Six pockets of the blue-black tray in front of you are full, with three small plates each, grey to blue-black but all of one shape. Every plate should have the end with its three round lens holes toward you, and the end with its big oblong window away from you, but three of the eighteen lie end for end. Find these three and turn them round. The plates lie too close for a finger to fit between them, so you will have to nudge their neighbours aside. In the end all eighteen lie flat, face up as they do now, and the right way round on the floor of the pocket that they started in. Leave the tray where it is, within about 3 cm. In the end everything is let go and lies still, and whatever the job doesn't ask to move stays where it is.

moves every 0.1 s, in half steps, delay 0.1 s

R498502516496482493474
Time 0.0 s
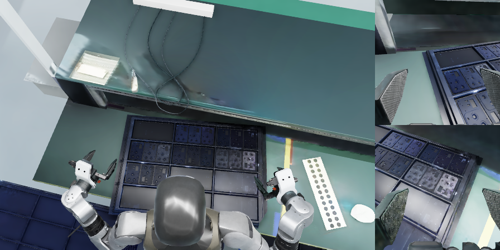C568 R567728300470557576593502536082e568722233 L431732317538525589592493462082e438739247

R496502531489464486474
R480512555484436466485
R463522571480418453500
R441536578483408442500
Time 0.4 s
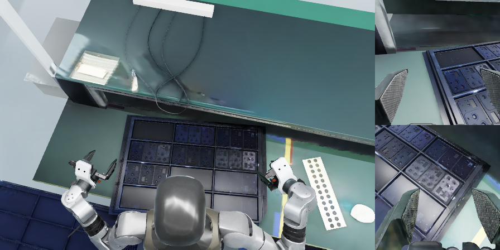C568 R564729308460567562580493559057e574715241 L431732317538525589592493462082e438739247

R427548575485410437500
R409560567489412436500
R401570561490414435500
R397586545490416438500
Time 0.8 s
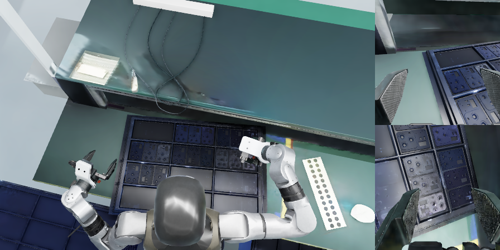C568 R548733323462585537527472592056e578702264 L431732317538525589592493462082e438739247

R400602534489416433500
R406598526496410435500
R406580532504406441500
R410568522505398453500e412502581
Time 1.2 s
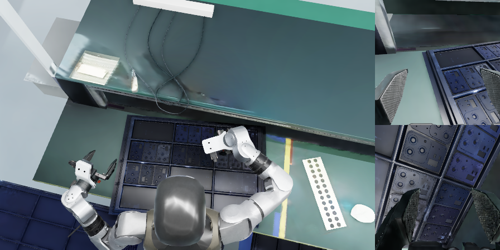C568 R526748330478596516464476590056e567706288 L431732317538525589592493462082e438739247

R412558515504394463500e409492567
R429550493495390477500
R438542476488388487500
R468522472486408497500
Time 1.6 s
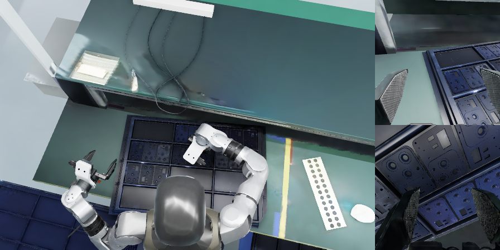C568 R510760329489599504413489548056e552708300 L431732317538525589592493462082e438739247

R481508471486428502500
R493502484493460504500
R489502497498480504500
R489496505503494503500
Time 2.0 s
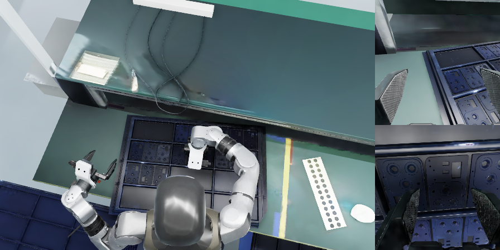C568 R508764324491599491401492513056e546708302 L431732317538525589592493462082e438739247

R491494508
R493490507
R493490507
R493488507
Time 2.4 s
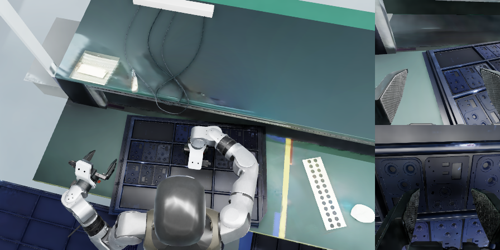C568 R508765324491599491401492512056e545709302 L431732317538525589592493462082e438739247

R491488505
R491490505
R493492504
R494494503
R496496501
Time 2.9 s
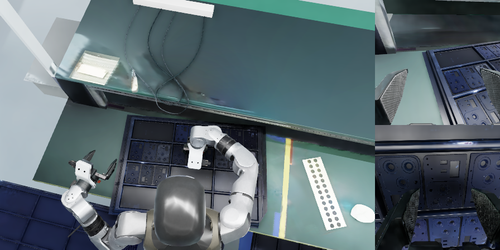C568 R508764325491599492401492511056e545708302 L431732317538525589592493462082e438739247

R497496500
hold
hold
hold
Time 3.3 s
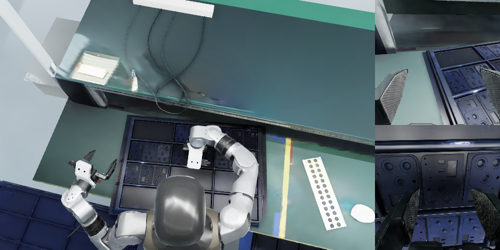C568 R507764325490599493401491511056e545708302 L431732317538525589592493462082e438739247

hold
R499508501
R497516503
R500520503
R504518502
R507520499
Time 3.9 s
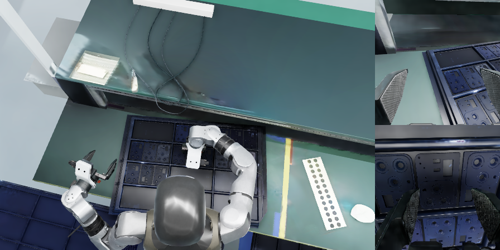C568 R506765325489599493401489511056e544709302 L431732317538525589592493462082e438739247

R506520497
R509516497
R511512497
R516510496
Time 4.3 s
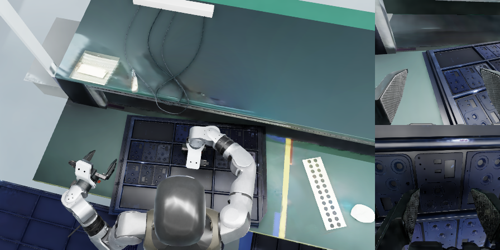C568 R506767325489599493401489511056e544709302 L431732317538525589592493462082e438739247

R523508498
R527508496
R524508494
R523508495
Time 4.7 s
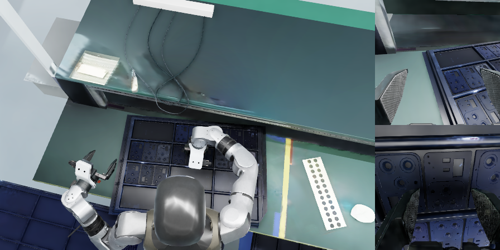C568 R509767325489599493401490512056e545709302 L431732317538525589592493462082e438739247

R521506496
R507498496497498491500
R493490496498498483500
R479488498496498473500
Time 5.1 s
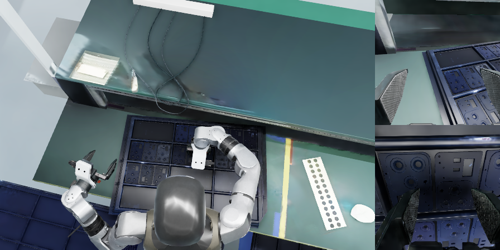C568 R510766325491599493401492510056e545709302 L431732317538525589592493462082e438739247

R476494501497500465500
R490506501496502473500
R507512502498504486500e474486505
R516514502499504493500e493486504
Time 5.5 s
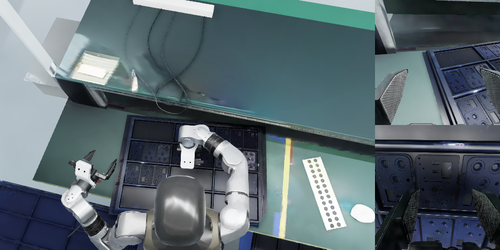C568 R505765325506599491401507508056e536707304 L431732317538525589592493462082e438739247

R509514497
R510518499
R504516502
R504512502
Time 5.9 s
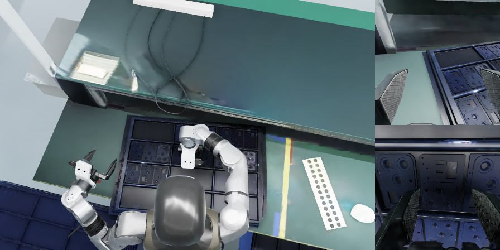C568 R506766325507599491401508509056e535706304 L431732317538525589592493462082e438739247

R506510500
R500508500
R493508498
R492508500
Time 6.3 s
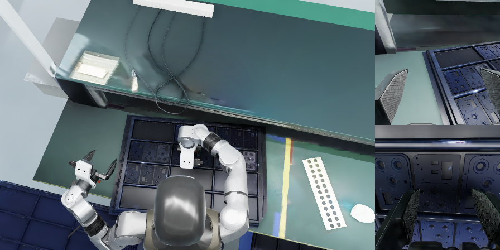C568 R504767325507599491401508509056e533706304 L431732317538525589592493462082e438739247

R490506501e479492501
R489506500e479492501
R492506500
R507498499500502506500
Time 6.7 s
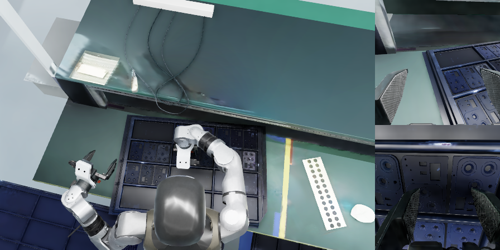C568 R501767325507599491401508509056e531705304 L431732317538525589592493462082e438739247

R518488499501502513500
R531490495501502513500
R528496492500500511500
R520508495498498507500
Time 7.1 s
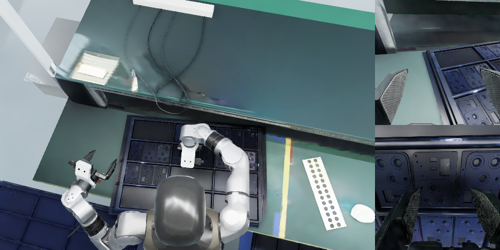C568 R505765325501600492401502511056e537703305 L431732317538525589592493462082e438739247

R509514497
R504514499
R506510500
R507508502
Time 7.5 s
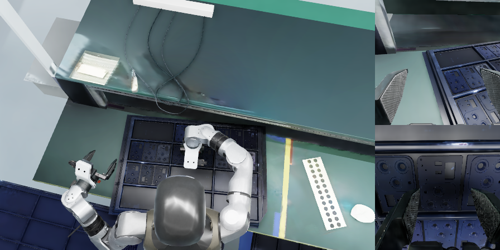C568 R506766325497600491401498510056e539703304 L431732317538525589592493462082e438739247

R506506500
R507506499
R507506499
R506506500
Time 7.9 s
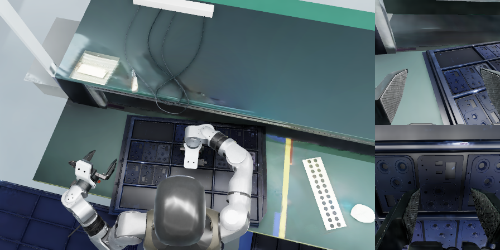C568 R506766325497600491401498510056e539704304 L431732317538525589592493462082e438739247

R504504502
R503502500
hold
hold
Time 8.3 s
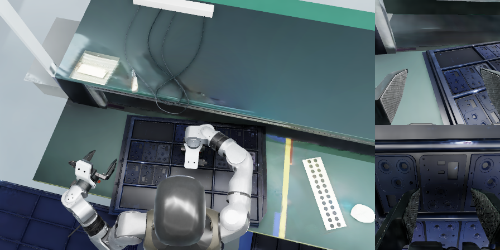C568 R507766325498600491401499510056e540704304 L431732317538525589592493462082e438739247

hold
R500498500501502510500
R501498501504502521500
R499500501504500518500
R493500501501498510500
R492504500
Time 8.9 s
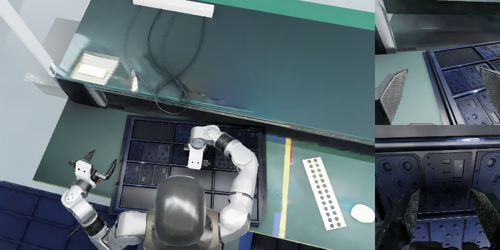C568 R508767325491599493401492511056e543704303 L431732317538525589592493462082e438739247

R494508500
R496508501
R494506500
R496504498
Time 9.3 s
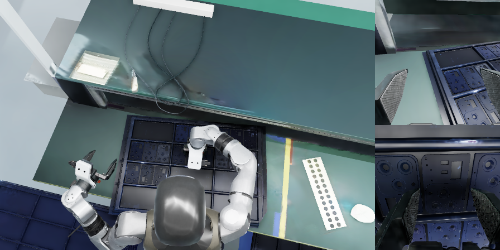C568 R507767325491599492401491510056e543704303 L431732317538525589592493462082e438739247

R496504498
R496504498
R496504498
R496506498
R496504498
R496504498
R499504499
R501504499
R503504497
R506506497
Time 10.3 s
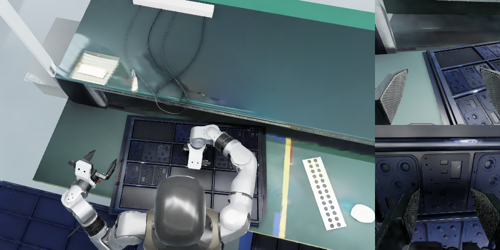C568 R507767325490599492401491510056e543704303 L431732317538525589592493462082e438739247

R506506497
R509506497
R510506496
R511506497
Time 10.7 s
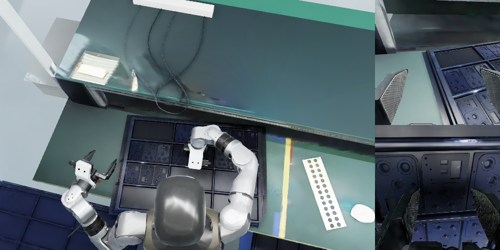C568 R507767325488599493401489510056e544704303 L431732317538525589592493462082e438739247

R511506497
R514506498
R514506498
R514508498
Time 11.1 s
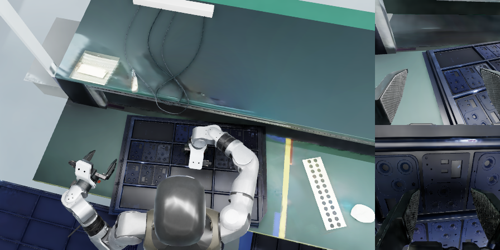C568 R508767325487599493401488510056e544704303 L431732317538525589592493462082e438739247

R513508496
R513506496
R513506496
R511508497
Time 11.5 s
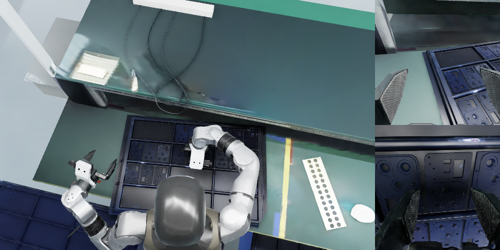C568 R508767325487599493401488510056e545704303 L431732317538525589592493462082e438739247

R510508496
R510506496
R510506496
R510506496
R509506497
R511508497
R513508496
R507498496499500490500
R500490497498500483500
R493490498497500470500
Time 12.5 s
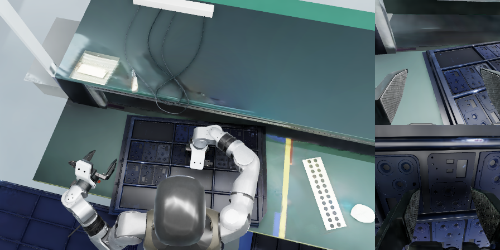C568 R510767325492599493401492510056e544704303 L431732317538525589592493462082e438739247

R476490501495500469500
R487498504498502477500
R500502506500504489500
R506504506
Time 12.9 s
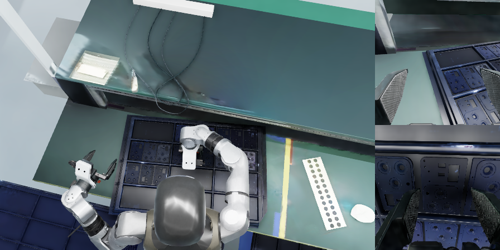C568 R507767324507599491401508508056e536704305 L431732317538525589592493462082e438739247

R500506503
R500508503
R501510501
R499510501
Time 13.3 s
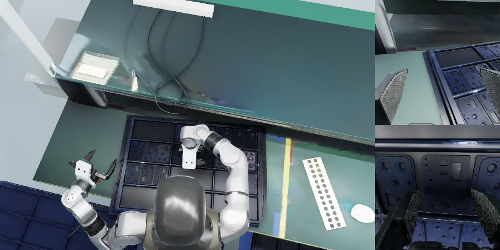C568 R507767325508599491401509508056e535704305 L431732317538525589592493462082e438739247

R497510500
R496508498
R494508497
R493508498
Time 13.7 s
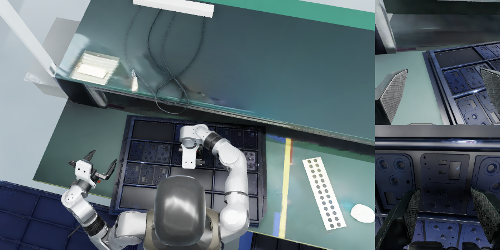C568 R507767325508599491401509508055e534704305 L431732317538525589592493462082e438739247

R492508497
R492508497
R490508496
R490508496
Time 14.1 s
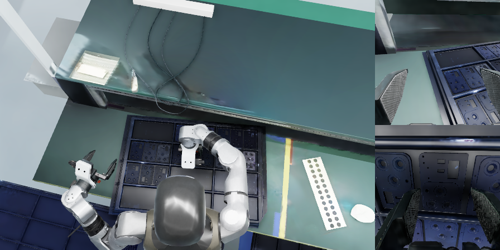C568 R506767325509599491401509508055e534705305 L431732317538525589592493462082e438739247

R489508497
R487508495
R487508495
R486508494
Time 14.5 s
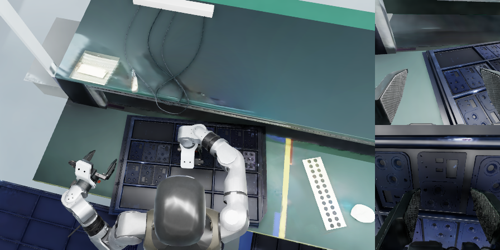C568 R506767326510599492401511508055e533705305 L431732317538525589592493462082e438739247

R485508495
R492500494498502513500e510488502
R497492494499504520500e534480501
R506492492498504521500
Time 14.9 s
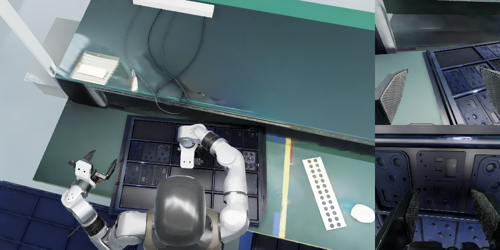C568 R505767326507599492401508509055e534704305 L431732317538525589592493462082e438739247

R519490493498502513500
R510498496500500508500
R500506494
R496506498
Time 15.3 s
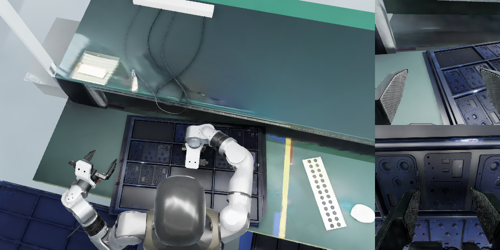C568 R508766325499600492401500511055e540702304 L431732317538525589592493462082e438739247

hold
hold
hold
hold
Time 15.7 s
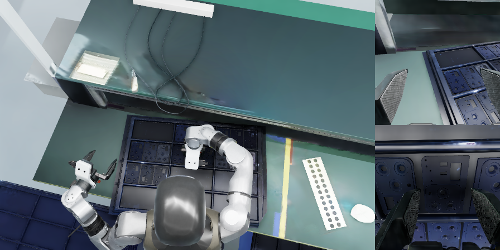C568 R507767324498600492401499510055e539702304 L431732317538525589592493462082e438739247

R501504501
R501508501
R500510500
R499510501
R500508500
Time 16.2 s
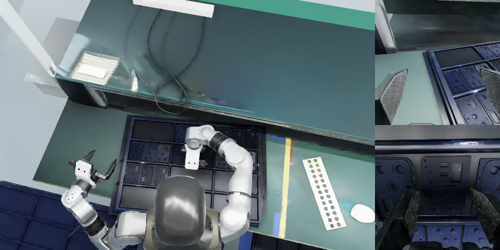C568 R507768325498600491401499510055e539703304 L431732317538525589592493462082e438739247

R501504501
hold
hold
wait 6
R501504501500500500487
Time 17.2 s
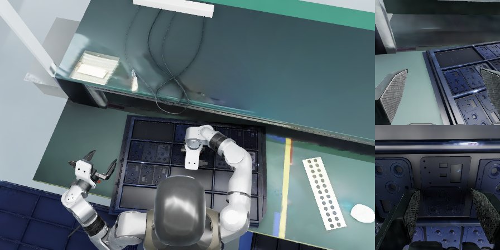C568 R507768325498600491400499510055e539703304 L431732317538525589592493462082e438739247

R501504501500500500487
R500502500500502500492
R500502500500502500494
R500502500500502500494
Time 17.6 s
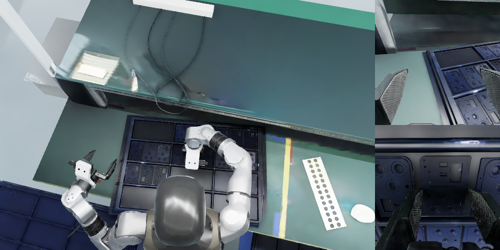C568 R507768325498600492400499510049e539703304 L431732317538525589592493462082e438739247

R500502500500502500494
R500494500500500500504
R501488499
R501472499
R499458501
R507454493508520509500
R522458485515538516500
